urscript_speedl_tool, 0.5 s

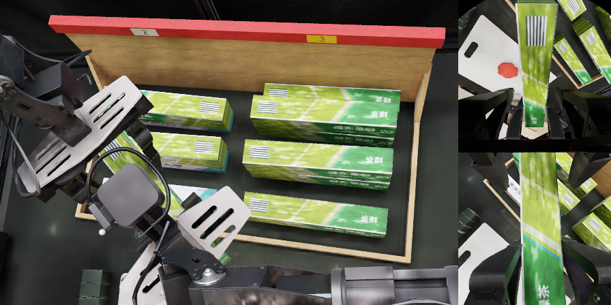R -193 591 108, -41 78 47, 75 0 67, 33. L -230 551 150, 17 97 -19, 75 0 66, 52. Camera 850, -20 93 30, 98 21 0

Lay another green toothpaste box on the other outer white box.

speedl(in_tool([0.000, -0.002, -0.002, 0.00, 0.00, 0.00]), a=5) # right
rq_move(148) # right
speedl(in_tool([0.032, 0.003, 0.035, 0.02, 0.27, 0.01]), a=5) # left
rq_move(2) # left
